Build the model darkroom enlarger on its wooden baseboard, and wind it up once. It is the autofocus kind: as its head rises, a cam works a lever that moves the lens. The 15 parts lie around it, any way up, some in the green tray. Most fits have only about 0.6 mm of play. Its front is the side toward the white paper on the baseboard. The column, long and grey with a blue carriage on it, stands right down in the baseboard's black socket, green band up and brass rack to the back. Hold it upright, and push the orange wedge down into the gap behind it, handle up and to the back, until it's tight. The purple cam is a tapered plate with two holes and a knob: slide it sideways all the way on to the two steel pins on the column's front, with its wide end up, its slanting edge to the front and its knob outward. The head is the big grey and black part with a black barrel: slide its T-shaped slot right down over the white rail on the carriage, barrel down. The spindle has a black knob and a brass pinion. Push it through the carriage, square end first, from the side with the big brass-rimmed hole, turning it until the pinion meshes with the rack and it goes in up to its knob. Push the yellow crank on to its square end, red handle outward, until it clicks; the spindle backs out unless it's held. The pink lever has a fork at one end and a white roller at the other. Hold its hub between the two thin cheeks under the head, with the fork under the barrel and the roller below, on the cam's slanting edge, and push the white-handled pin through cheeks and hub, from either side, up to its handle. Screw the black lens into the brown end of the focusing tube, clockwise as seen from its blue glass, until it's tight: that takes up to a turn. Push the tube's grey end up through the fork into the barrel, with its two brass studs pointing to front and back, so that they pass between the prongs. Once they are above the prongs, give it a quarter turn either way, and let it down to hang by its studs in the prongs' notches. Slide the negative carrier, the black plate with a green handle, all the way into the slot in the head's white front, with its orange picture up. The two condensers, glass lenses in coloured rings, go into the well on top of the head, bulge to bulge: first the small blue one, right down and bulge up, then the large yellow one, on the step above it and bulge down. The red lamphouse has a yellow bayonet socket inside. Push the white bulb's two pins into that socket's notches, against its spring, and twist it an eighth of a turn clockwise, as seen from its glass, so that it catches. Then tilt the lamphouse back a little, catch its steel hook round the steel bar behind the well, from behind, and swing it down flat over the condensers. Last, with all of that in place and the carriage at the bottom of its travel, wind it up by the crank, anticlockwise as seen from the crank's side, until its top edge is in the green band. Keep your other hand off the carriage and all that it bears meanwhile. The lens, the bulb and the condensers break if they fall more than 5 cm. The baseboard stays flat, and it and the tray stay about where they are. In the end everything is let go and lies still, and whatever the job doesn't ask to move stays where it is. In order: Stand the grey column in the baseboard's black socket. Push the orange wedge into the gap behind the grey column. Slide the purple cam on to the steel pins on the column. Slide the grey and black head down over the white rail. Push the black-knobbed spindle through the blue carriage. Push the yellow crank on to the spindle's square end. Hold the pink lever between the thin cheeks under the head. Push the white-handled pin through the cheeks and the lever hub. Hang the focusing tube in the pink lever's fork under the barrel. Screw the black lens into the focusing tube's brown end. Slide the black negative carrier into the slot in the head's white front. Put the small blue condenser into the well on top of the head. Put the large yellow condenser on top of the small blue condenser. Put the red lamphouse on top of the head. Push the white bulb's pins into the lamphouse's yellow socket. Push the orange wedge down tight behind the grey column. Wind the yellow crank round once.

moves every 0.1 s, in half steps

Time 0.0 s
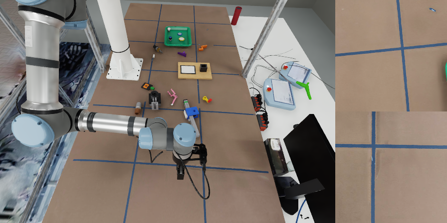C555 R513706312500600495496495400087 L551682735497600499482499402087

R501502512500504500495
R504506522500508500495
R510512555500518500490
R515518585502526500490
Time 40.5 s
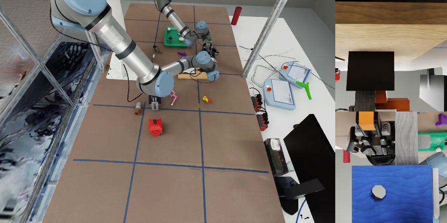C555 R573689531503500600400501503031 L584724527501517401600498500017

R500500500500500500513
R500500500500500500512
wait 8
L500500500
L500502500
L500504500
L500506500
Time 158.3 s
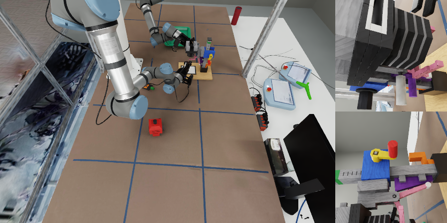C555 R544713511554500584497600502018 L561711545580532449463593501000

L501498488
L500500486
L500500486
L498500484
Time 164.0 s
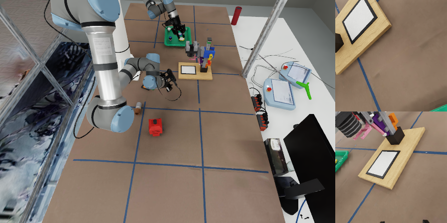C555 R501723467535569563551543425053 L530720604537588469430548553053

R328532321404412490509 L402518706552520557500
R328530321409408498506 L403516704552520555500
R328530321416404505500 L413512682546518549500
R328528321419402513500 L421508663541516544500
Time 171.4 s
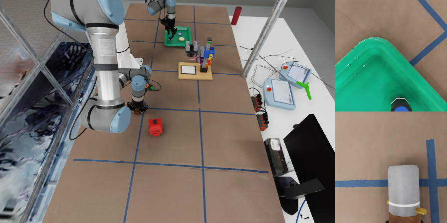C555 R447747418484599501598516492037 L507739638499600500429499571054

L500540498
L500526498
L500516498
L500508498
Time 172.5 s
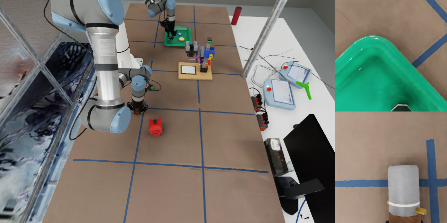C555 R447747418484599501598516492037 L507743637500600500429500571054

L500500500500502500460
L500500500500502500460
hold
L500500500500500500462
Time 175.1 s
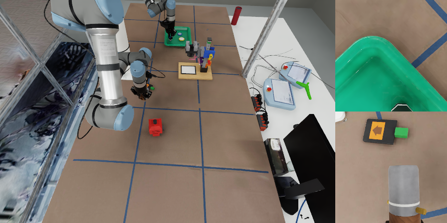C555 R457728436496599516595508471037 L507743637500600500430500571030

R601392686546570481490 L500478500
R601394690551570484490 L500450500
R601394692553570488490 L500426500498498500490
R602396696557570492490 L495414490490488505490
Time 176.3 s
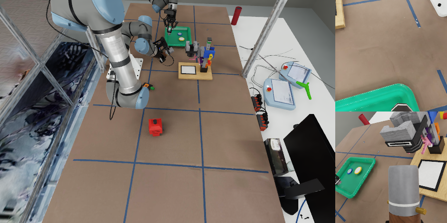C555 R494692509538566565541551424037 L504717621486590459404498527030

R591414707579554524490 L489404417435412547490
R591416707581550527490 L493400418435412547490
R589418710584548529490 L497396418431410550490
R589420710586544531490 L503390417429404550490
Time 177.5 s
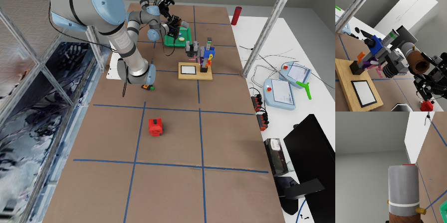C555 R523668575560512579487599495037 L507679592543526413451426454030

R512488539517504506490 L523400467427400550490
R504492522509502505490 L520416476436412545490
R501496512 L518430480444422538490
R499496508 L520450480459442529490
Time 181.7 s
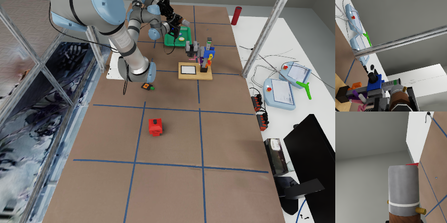C555 R525667579561510578484599500037 L518666582578514439493405469030

R494500505 L496500504565510449490
R494500505 L498500504585514432490
R494500505 L498500502598516423490
R496500502 L500500502608518416490
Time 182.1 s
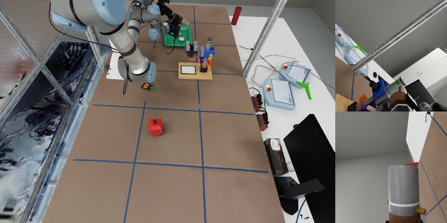C555 R525667579561510579484599500037 L517666582578513439469424443030

R496500502 L500500502611518414490
L500502500613518413490
L500502500615518411490
L502502500615520411490
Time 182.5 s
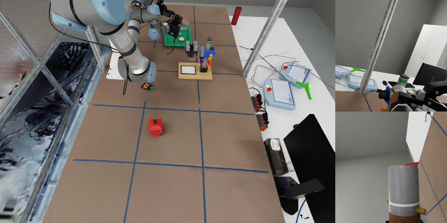C555 R525667579561510579484599500037 L517666582579513439444474421030

L502502500615520411490
L502502500615520411490
L502500500615520411490
L502500502617518411490
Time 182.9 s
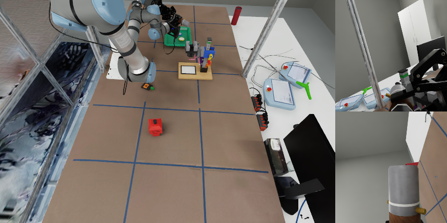C555 R525667579561510579484599500037 L518666581578513439439534429030

L502500502617518411490
L502500502615518411490
L502502502615518411490
L502502502615520411490
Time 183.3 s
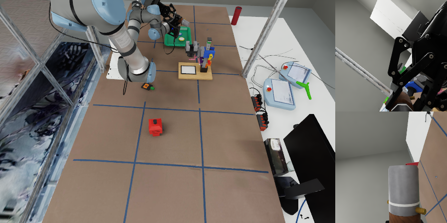C555 R525667579561510579484599500037 L518666581578514439456581462030

L502500500615520411490
L502500502615520411490
L502500500617520411490
L502500502615520411490
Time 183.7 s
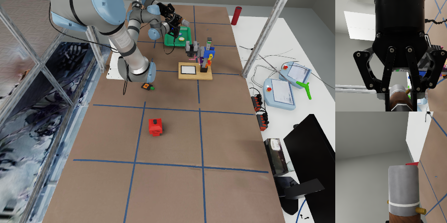C555 R524667579561510579484599500037 L518666581578514439490599509030

L502500500615520411490
L502500502615520411490
L502500502615518411490
L502500502615518411490
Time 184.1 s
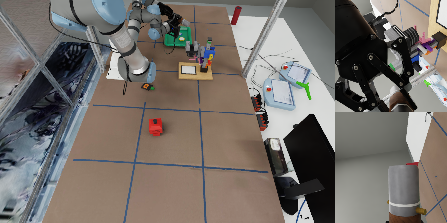C555 R524667579561510579484599500037 L518666581578514439527580553030

L502500502615518411490
L502500502615520411490
L502500502615520411490
L502500502617520411490
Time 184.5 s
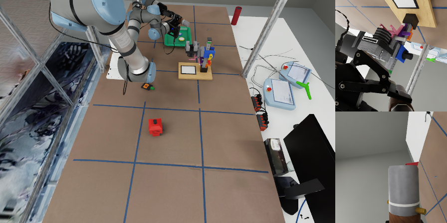C555 R524667579561510579484599500037 L518666581578514440554532578030

L500500502617520411490
L500500502613520411490
L500500504611518414490
L500500504593516428490
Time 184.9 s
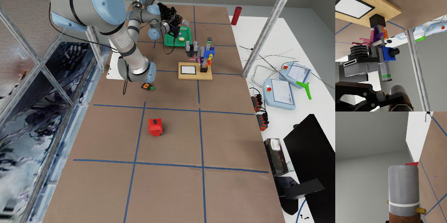C555 R524667579561510579484599500037 L518666581579514440562473574030

L500500504574512442490
L500500502550508462490
L500500502530504477490
L500500502517502488490
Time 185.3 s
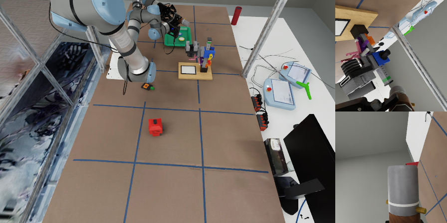C555 R524667579561510579484599500037 L518666581579513440556445562031

L500500502509502493490
hold
hold
hold
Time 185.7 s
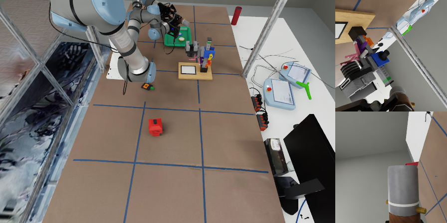C555 R524667579561510579484599500037 L518666581579514440556442559031

hold
hold
hold
hold
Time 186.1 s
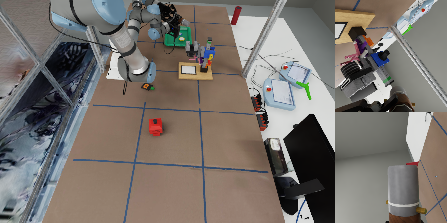C555 R524667579561510579484599500037 L518666581579514440556442559031

L500500500498498502517
L500500500498498502517
L500500500498498502517
L500500500498500500517
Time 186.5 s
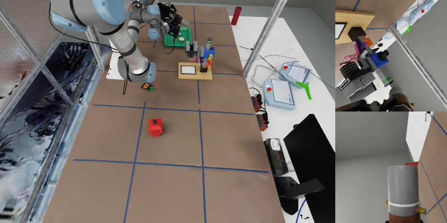C555 R524667579561510579484599500037 L519666582579514440555442560042

L500500498500500500512
hold
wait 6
L494500505
L487500509
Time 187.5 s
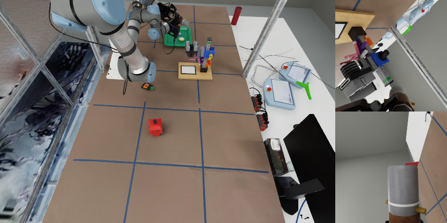C555 R524667579561510579484599500037 L518666581579514440555442560048

L472496523
L459492535
L448488544
L441486549
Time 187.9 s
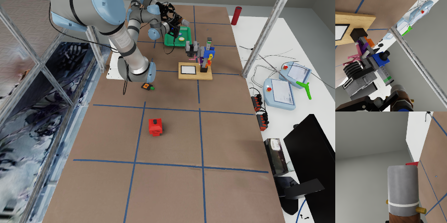C555 R524667579561510579484599500037 L514666584579514440555442559048

L448488544
L458490537
L471492525
L484494516
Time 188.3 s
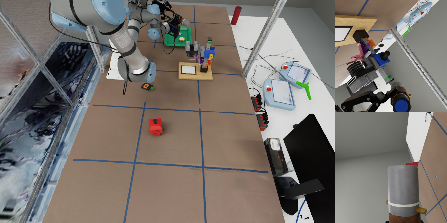C555 R524667579561510579484599500037 L508665589579514440555442559048

L491496511
L497496506
L498496504
L500496504
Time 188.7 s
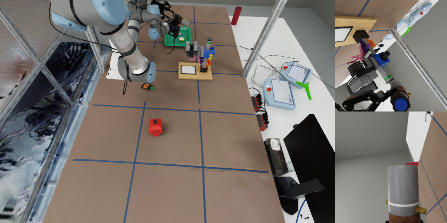C555 R524667579561510579484599500037 L508664589579514440555442559048

hold
hold
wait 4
R495508492500498496490 L502500516
R491516487497496492490 L502500534
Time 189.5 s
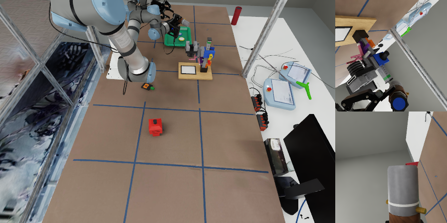C555 R524667579561510579484599500037 L508664590579514440555442560048

R476538464492488481490 L504500578
R464558446487484471490 L506500616
R445590415483472454490 L507500620
R430616391479464440490 L508500614
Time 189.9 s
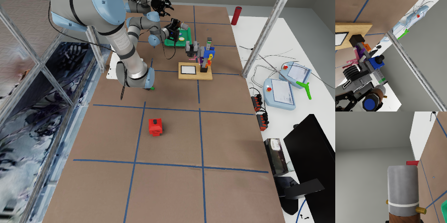C555 R521674573556507582495600495037 L508664601579513440555442560048

R422632370479454422490 L507502582
R418640354482446407490 L504502552
R434636356489440395490 L501502528
R449632365494436386490 L500502514
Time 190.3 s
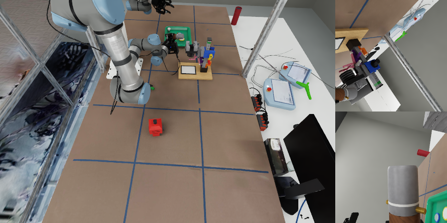C555 R512690558538497593532594490037 L509664609579513440555442560048

R475632382495434380490 L501502506
R499632398497436376490 L500504502
R521636411498438373490
R538640421498440371490
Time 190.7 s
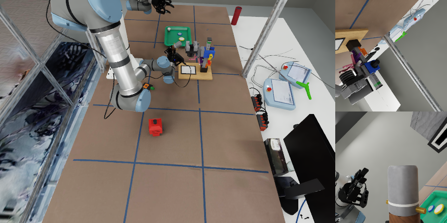C555 R511707545507487599575566504037 L509664610579514440555442560048

R560638423498442373490
R576632425498444373490
R591614426496452392490
R597596429496458408490
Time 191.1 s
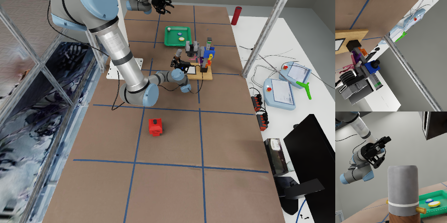C555 R519723537478492597595522523037 L509664610579514440555442560048

R591568444495470432490
R580546457495478452490
R567526473497486472490
R559512486498492484490
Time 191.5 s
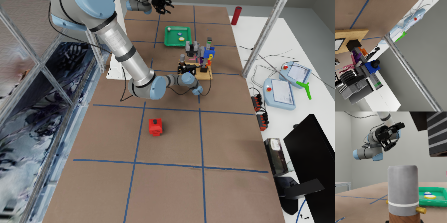C555 R528730531468500595595502532037 L509664610579514440555442560048

R546504493499496492490
R536498498
R524498501
R516496502
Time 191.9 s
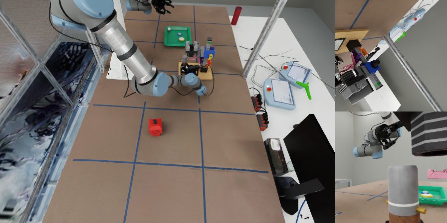C555 R533731530466502594594499534037 L509664610579514440555442560048

R508496503
R504496504
R502496504
R502496504
R502496504
hold
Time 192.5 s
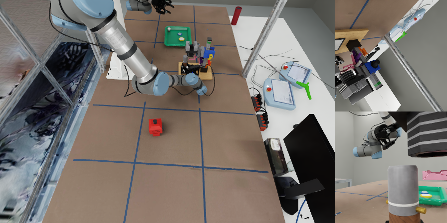C555 R534730530466502594594499534037 L509664610579514440555442560048

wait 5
R502502498
R504500498
R510500499
R514498498
